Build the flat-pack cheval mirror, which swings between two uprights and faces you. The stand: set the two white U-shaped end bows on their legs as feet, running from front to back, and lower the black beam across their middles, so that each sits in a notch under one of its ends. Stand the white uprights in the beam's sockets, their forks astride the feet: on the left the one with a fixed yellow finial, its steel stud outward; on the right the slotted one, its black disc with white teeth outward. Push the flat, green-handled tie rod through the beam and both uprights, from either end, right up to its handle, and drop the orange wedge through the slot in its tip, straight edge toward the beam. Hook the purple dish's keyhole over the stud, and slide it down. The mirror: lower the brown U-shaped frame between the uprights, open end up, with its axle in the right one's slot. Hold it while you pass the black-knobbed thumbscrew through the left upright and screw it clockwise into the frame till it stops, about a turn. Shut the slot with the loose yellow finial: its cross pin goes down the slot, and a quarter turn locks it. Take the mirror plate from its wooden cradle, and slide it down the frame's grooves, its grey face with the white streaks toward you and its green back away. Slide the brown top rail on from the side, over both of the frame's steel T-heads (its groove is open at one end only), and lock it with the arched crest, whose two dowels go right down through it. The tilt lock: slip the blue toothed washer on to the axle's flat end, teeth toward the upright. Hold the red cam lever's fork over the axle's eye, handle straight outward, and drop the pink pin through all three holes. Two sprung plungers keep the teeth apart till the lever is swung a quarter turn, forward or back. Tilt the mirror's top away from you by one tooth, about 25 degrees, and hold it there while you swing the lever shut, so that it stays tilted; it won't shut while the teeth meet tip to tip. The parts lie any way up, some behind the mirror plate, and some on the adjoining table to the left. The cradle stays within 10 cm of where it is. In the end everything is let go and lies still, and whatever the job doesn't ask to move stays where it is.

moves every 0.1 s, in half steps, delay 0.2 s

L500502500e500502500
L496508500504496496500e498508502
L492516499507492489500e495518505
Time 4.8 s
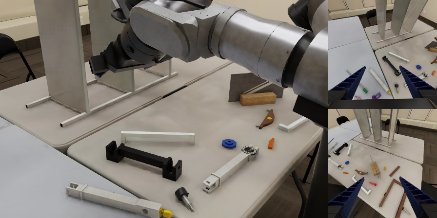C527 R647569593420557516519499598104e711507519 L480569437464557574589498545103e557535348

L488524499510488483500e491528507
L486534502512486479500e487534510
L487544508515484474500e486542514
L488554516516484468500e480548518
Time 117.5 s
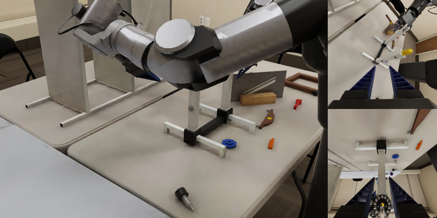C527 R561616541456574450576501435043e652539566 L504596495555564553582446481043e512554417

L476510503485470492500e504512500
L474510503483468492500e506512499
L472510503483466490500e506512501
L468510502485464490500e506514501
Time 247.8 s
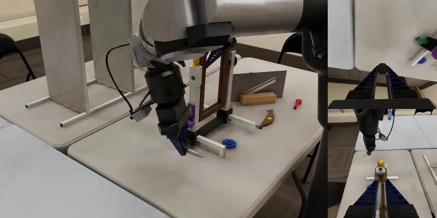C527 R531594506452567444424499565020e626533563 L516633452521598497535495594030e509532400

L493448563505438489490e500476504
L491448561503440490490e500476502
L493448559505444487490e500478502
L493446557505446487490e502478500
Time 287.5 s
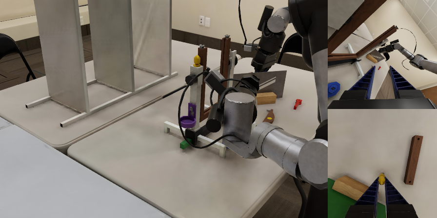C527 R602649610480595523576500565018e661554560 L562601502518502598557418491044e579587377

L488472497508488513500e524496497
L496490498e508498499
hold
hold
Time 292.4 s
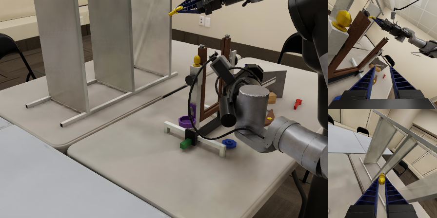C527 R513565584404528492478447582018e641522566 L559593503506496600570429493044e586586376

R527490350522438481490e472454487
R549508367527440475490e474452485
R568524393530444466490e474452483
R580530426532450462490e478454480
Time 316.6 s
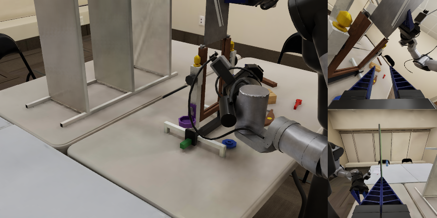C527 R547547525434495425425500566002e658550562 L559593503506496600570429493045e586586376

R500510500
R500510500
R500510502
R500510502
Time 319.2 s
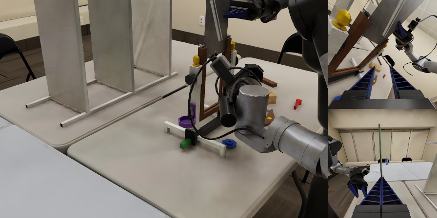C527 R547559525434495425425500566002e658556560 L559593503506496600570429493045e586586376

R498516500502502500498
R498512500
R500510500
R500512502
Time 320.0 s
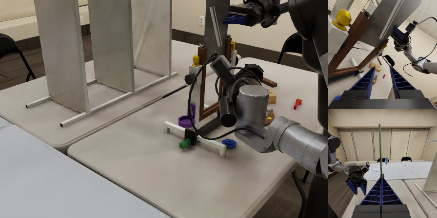C527 R547563525433496426426499567002e658558559 L559593503506496600570429493045e586586376

R498512502
R498512502
R500510502500502498498
R500508500
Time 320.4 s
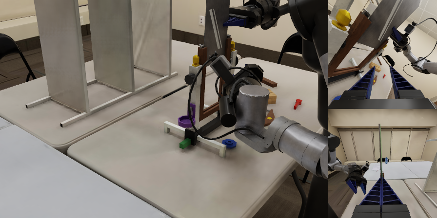C527 R547565525433496426426499567002e658559558 L559593503506496600570429493045e586586376

R500510500
R500508502
R498508502
R498508502
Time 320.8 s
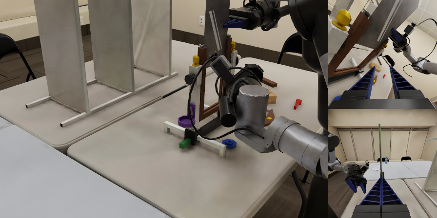C527 R547566525433496426426499567002e658559558 L559593503506496600570429493045e586586376

R500510502
R500508500
R500506500
R500504502
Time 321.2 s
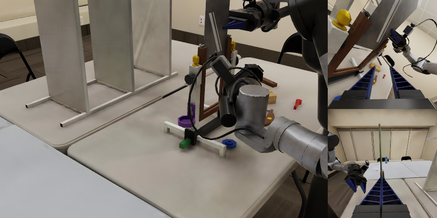C527 R547567525433496426426499567002e658560558 L559593503506496600570429493045e586586376

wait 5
L504500502500504502500e488500499
L519500506499514506500e468504498
L539504509497526510500e442506501
L553508506498538514500e416504502
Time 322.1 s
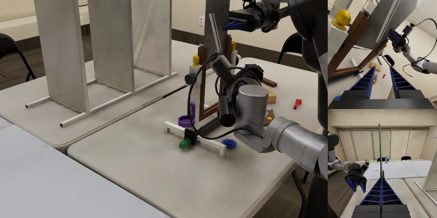C527 R547568525433496426426500567002e658560558 L560593503509497600570429491045e584586376

L558516499494546517500e392498507
L551526490491550523500e375488515
L536534478487554528500e364474522
L510544467482552532500e358456527
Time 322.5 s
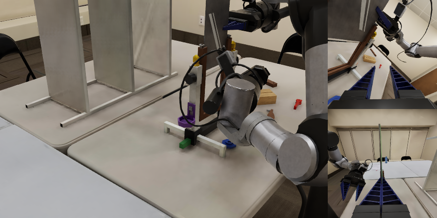C527 R547568525433496426426500567002e658560558 L571596503537503593572437473045e565585377

L479544458478548537500e361438531
L450540453477542541500e371420533
L420528453475534541500e387406531
L400512451475526541500e405398527
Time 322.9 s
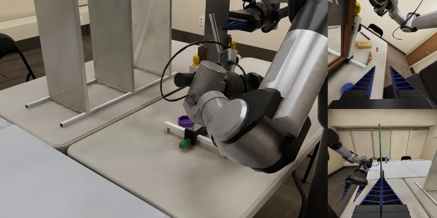C527 R547568525433496426426500567002e658560558 L571605495565528571573449454045e538575382

L386496457476518539500e424394521
L385480463480512535500e444398517
L392470468483506530500e461408511
L410466472487502526500e476424505
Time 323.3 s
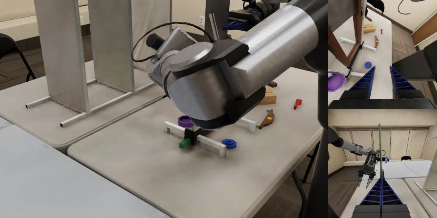C527 R547568525433496426426500567002e658560558 L550606484564558551577461449045e519554386

L433468480490500519500e486444502
L461478491495500511500e492466503
L486492498e496488502
hold
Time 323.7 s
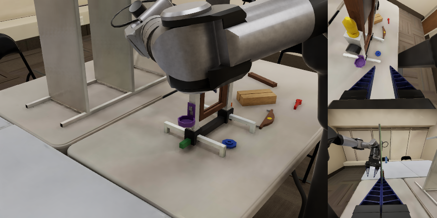C527 R547568525433496426426500567002e658560558 L533600479554572545581470451045e514540387

hold
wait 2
L494482515502502502500e495500513
L478434553509506507500e485498540
L467378593518510514500e476492571
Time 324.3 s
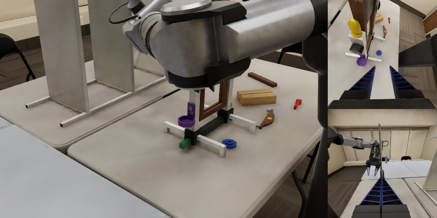C527 R547568525433496426426500567002e658560558 L532599479553572544582470450045e513539389

L472344604522512518500e474482588
L488348586520512516500e480474583
L498392555513508511500e489478558
L499454524506502503500e497490525
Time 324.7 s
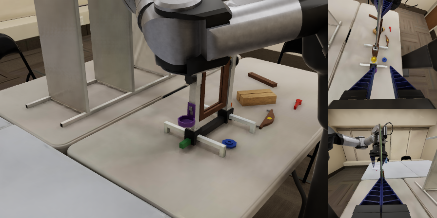C527 R547568525433496426426500567002e658560558 L528575495550572548580483442045e509537401

L499490506
hold
hold
hold
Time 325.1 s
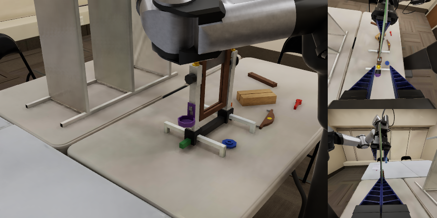C527 R547568525433496426426500567002e658560558 L528566500549571550579488440045e508535407

L506484513502502502500e499498512
L521448542508504503500e497490543
L541404572515508506500e498480573
L556382580519510508500e503468590
L559388570517510506500e508466582
L543424541511506505500e509474555
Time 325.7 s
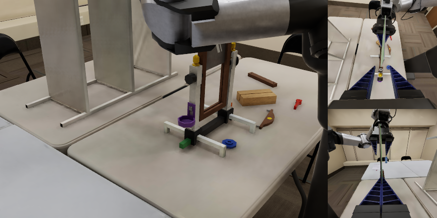C527 R547568525433496426426500567002e658560558 L534553510549569553577494436045e508532417

L518468516e505488522
L502494504
hold
hold
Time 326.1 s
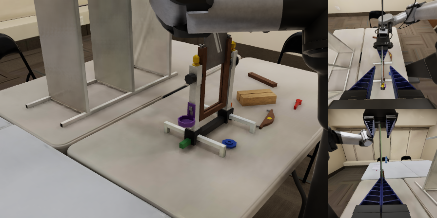C527 R547568525433496426426500567002e658560558 L541540517549567555575500433045e509528427

hold
L505506507500502500477
L508514513500502500476
L510516513500500500487
L509514509
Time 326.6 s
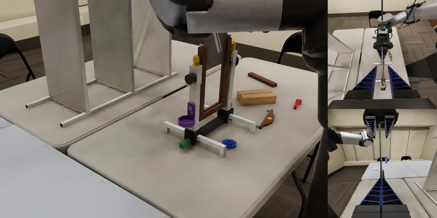C527 R547568525433496426426500567002e658560558 L541541518550567555574500433029e509528428

L509512507
L504508504
L504506504
L505508505
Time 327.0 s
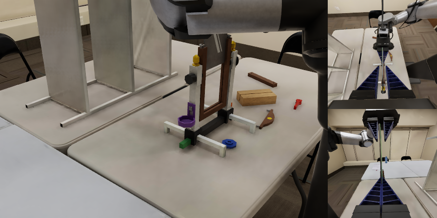C527 R547568525433496426426500567002e658560558 L543543520550567555574501433021e509529429

L507508505
L506508503
L506510503
L504508502500500500479
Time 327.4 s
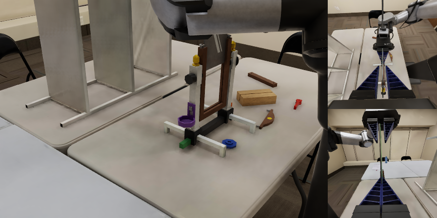C527 R547568525433496426426500567002e658560558 L544544521550567555574501433021e509530430

L502504500500502500479
L500502500500500500492
hold
hold
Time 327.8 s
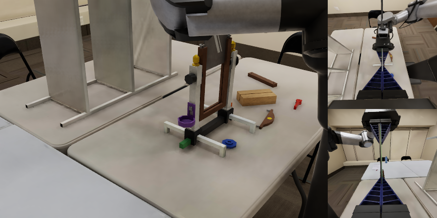C527 R547568525433496426426500567002e658560558 L544545522550567555574501433002e509530430

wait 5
R498500500500500500516
R498500500500500500516
R500500498500500500511
hold
hold
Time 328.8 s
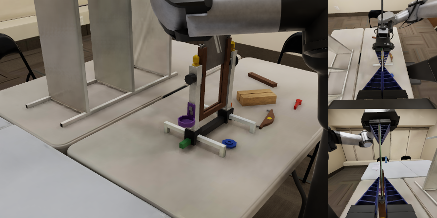C527 R547568526432496426426500568016e658560558 L544545522550567555574501433002e509531430

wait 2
R509500507
R516500514
R518502520
R516502518
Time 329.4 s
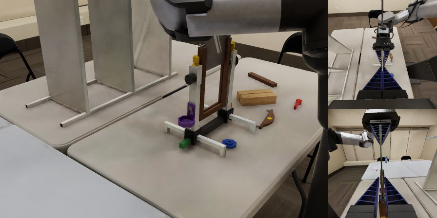C527 R548568526433496426426500567017e659560558 L544545522550567555574501433002e509531430

R514502518
R514500516
R512500515
R510500513
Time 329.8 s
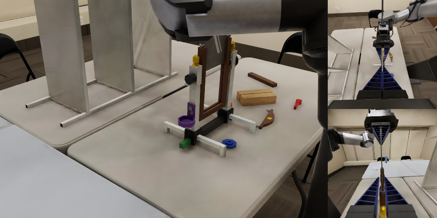C527 R551568529433496426426500567017e661559558 L544545522550567555574501433002e509531430

R510502513
R510502513
R507500509
R507500507
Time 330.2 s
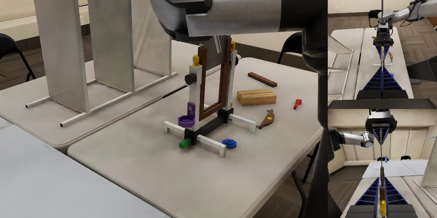C527 R553569532433496426426500567017e662558558 L544545522550567555574501433002e509531430

R507500507
R507500509
R507500509
R505500507
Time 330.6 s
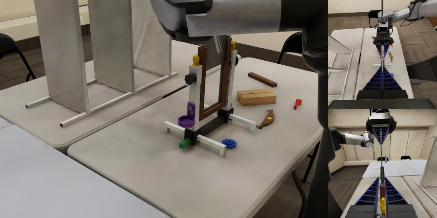C527 R554569533433496426426500567017e662558558 L544545522550567555574501433002e509531430

R505500507
R507500507
R507500509
R507500507
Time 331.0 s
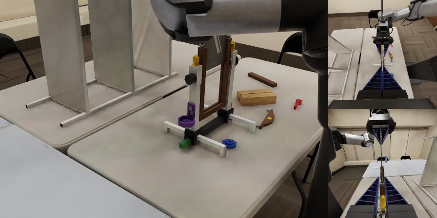C527 R555569534433496426426500567017e662558558 L544545522550567555574501433002e509531430

R505500507
R505500507
R507500507
R505500505
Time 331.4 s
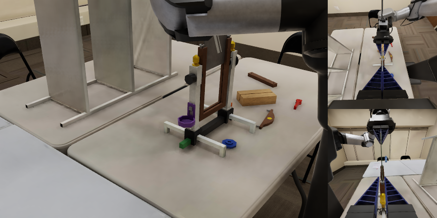C527 R556569535433496426426500567017e663558558 L544545522550567555574501433002e509531430

R502500504
hold
hold
hold
